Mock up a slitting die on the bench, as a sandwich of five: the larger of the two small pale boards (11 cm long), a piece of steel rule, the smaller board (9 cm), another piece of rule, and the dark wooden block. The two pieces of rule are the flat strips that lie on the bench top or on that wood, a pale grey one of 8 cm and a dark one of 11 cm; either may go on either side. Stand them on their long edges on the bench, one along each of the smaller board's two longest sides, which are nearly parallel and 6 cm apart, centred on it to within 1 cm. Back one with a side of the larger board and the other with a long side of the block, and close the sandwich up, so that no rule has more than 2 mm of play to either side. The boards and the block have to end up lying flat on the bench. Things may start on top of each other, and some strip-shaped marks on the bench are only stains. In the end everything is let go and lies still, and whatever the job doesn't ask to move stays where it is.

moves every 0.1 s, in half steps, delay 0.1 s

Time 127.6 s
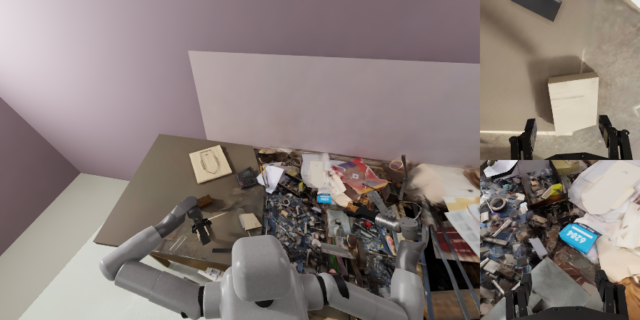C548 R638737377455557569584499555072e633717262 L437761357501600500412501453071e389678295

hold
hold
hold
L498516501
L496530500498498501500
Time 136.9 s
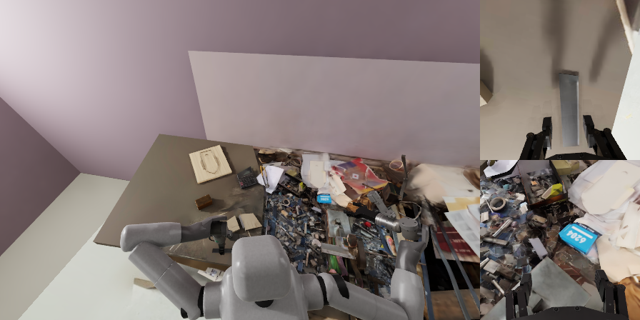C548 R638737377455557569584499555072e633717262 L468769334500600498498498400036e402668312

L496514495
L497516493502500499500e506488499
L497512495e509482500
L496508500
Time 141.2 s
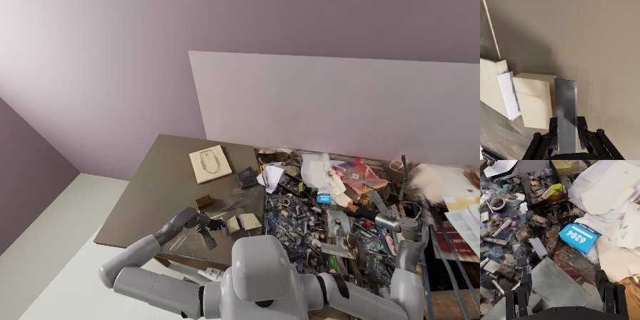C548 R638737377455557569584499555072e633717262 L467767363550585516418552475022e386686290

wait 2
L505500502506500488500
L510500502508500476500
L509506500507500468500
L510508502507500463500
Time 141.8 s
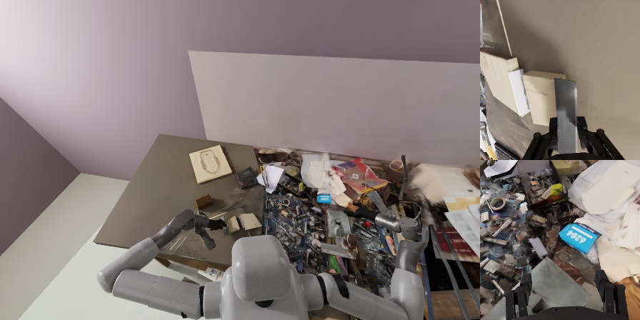C548 R638737377455557569584499555072e633717262 L469766364562576520427565480022e385689287

L508510503509498463500
L507512501509498463500e496532487
L508516498505500469500e498528496
L507516501505500473500
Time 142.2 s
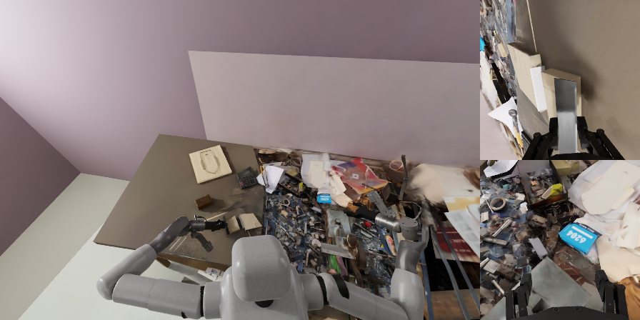C548 R638737377455557569584499555072e633717262 L471766365580555525447583485022e384694285

L507518501502500486500
L504520500
L506512499
L504508500
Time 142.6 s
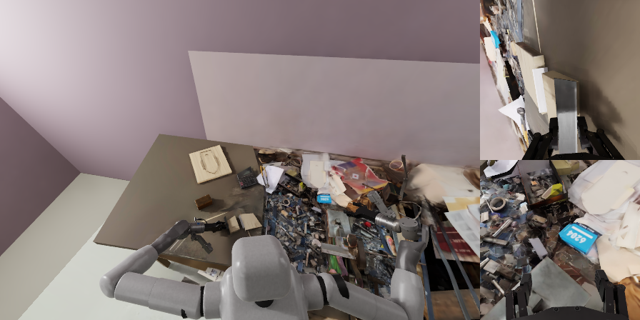C548 R638737377455557569584499555072e633717262 L473769365583550525452587486022e384696286

L504502500500500500514
L504496498500500500506
L504498498494500516500
L502506499489500532500
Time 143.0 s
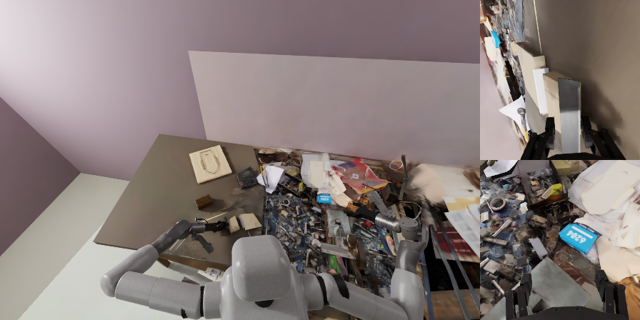C548 R638737377455557569584499555072e633717262 L473769365581554525449584484028e384695288

L504504500490502538500
L507504501490502540500
L507504501490502540500
L506504499490502540500
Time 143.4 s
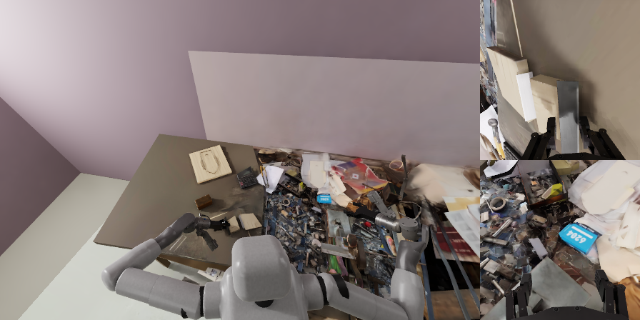C548 R638737377455557569584499555072e633717262 L474770366563576519428565477027e386690293

L504502500490502538500
L504498500490502538500
L505496502495502522500e517488536
L504496500499502507500e505504511
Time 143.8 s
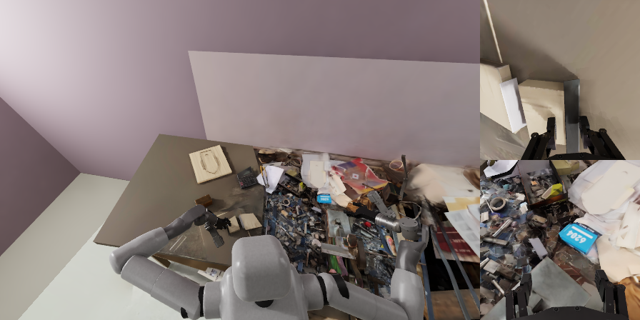C548 R638737377455557569584499555072e633717262 L474770366543589514414545474027e390686302

hold
hold
hold
hold
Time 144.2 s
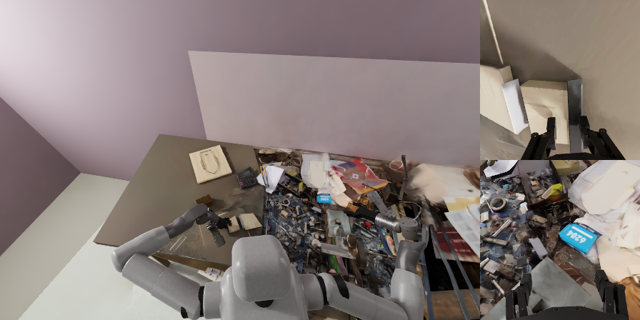C548 R638737377455557569584499555072e633717262 L474770366543589514414545474027e390686302

L497488499
L495476498
L487462506504508500540
L478456510507516501540
L461458534517528507533
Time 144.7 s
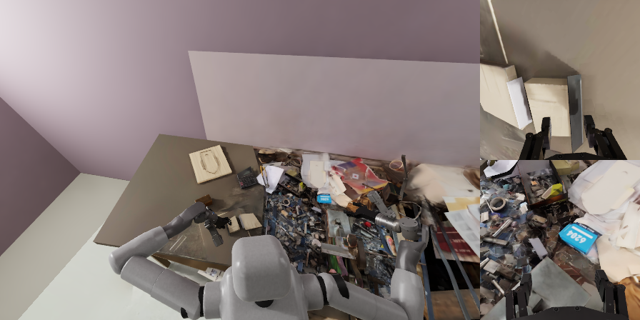C548 R638737377455557569584499555072e633717262 L472764365543589512413545480058e390685301

L451462550524536513514
L444468563527542518505
L442474568527548523500
L442480568523548524500
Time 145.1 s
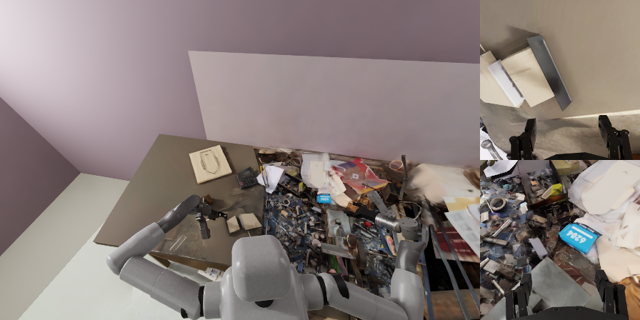C548 R638737377455557569584499555072e633717262 L460758377535592516407533517071e390684302

L446484564518544523500
L449486560513542523500
L452486557511540523500
L447484556508540525500
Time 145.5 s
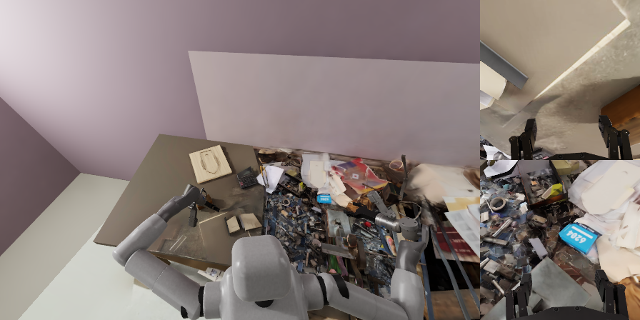C548 R638737377455557569584499555072e633717262 L449756389525595517413514548071e395681309

L444484558504542527500e549438543
L442486559500546529500e566428550
L436484560499550534500e577430554
L440484551491556537500e588448562
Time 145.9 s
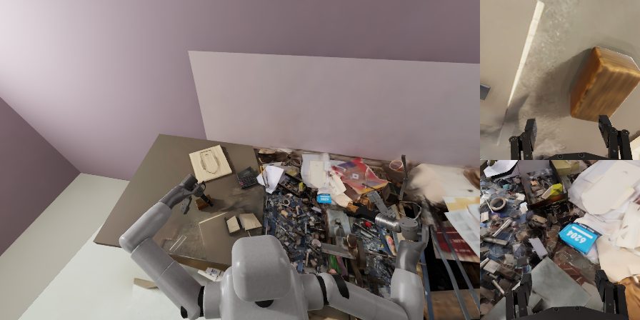C548 R638737377455557569584499555072e633717262 L439754400512598513432499573071e405672317

L453486540486556536500
L476492525490532520500
L489498510497508508500
L496502502
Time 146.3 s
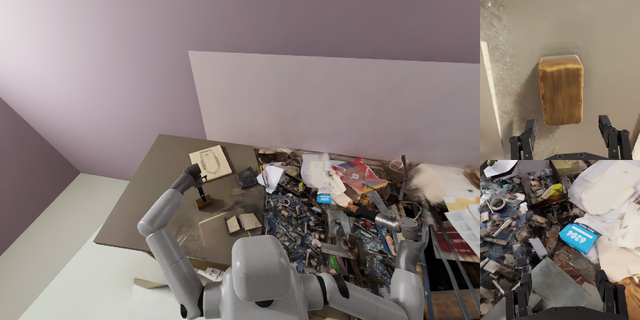C548 R638737377455557569584499555072e633717262 L434752405499600505453495588071e417667326

hold
hold
L498520496497500499500
L497538495493502499500
L497532495493500499500
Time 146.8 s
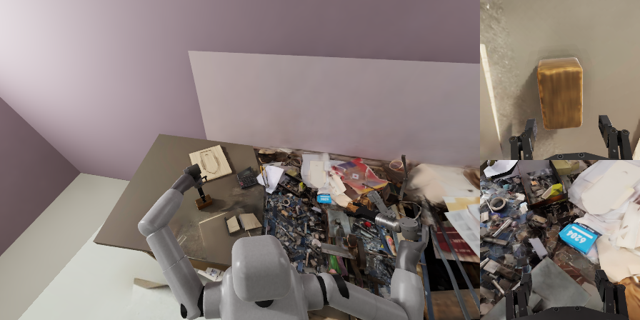C548 R638737377455557569584499555072e633717262 L433755404500600503454497588071e417668326

L498526496
L499524498497500499500
L501526497
L502520499e493520503
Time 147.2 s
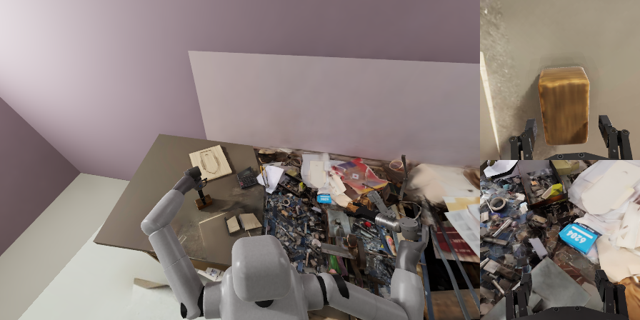C548 R638737377455557569584499555072e633717262 L433761404500600501453499588071e417671328

L502514499e492516502
L504514498
L502514499
L502514499
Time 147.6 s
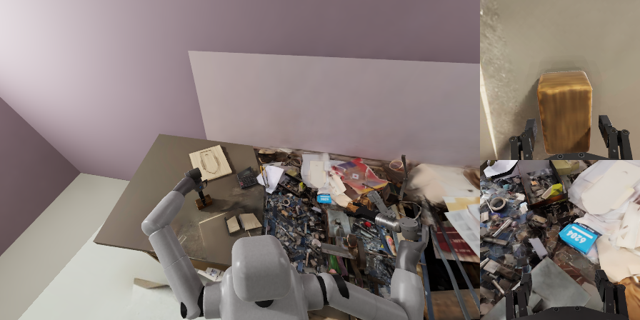C548 R638737377455557569584499555072e633717262 L433763404500600501453499588071e417673328

L502512499
L502508499499500498471
L502504499499500498471
L501500502500500500480
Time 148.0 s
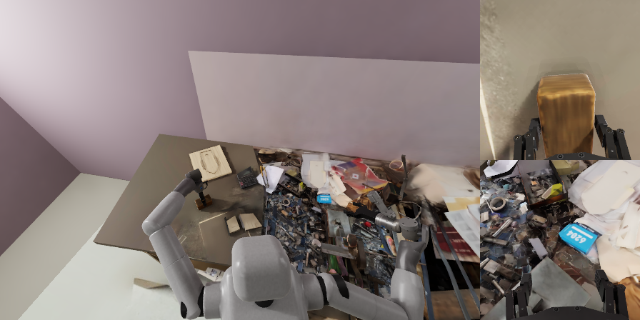C548 R638737377455557569584499555072e633717262 L433765404500600501453499589055e416674329

L501498502500500500488
L501500502500500500488
L501500502500500500488
L502500499
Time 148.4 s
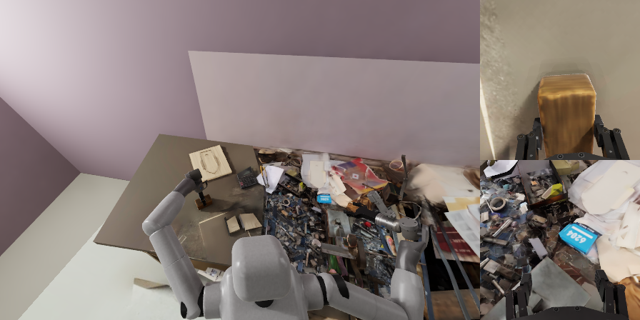C548 R638737377455557569584499555072e633717262 L433765404500600500453500588056e417674329

L502500499
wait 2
L503488496500498500490
L504478494500496500490
L515470480502476499490
L524470462504458498490
